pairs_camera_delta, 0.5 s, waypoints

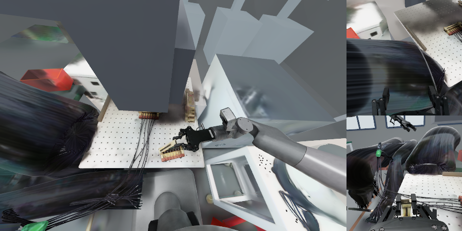R 15 91 340, -96 14 -22, -24 -84 49, 18. L -519 62 159, 25 -32 91, 91 40 -11, 70. Camera 453, 11 -52 -85

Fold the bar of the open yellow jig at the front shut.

R: position x=+22 y=+5 z=+22 rotation rx=+1.9 ry=+6.3 rz=-3.7 grip=-1
